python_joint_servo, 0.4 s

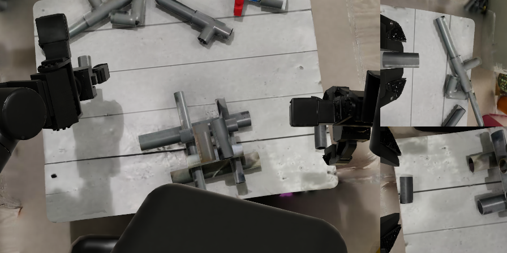R joints -52 -41 103 -79 -16 28 28, 341 -238 63, 0 14 -99, 100 1 0, 72. L joints -15 34 -33 -83 76 37 38, 438 240 122, 41 -2 -91, 16 -98 9, 25. Camera 119 29 1308, 18 0 -98, 2 -100 0
right.servo_j([-0.905, -0.723, 1.797, -1.374, -0.284, 0.497, 0.491])
right.gripper.move(0.072)
left.servo_j([-0.254, 0.595, -0.579, -1.451, 1.331, 0.652, 0.666])
left.gripper.move(0.025)

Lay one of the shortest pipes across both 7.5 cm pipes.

right.gripper.move(0.073)
left.servo_j([-0.388, 0.679, -0.852, -1.657, 1.119, 0.884, 0.374])
left.gripper.move(0.015)
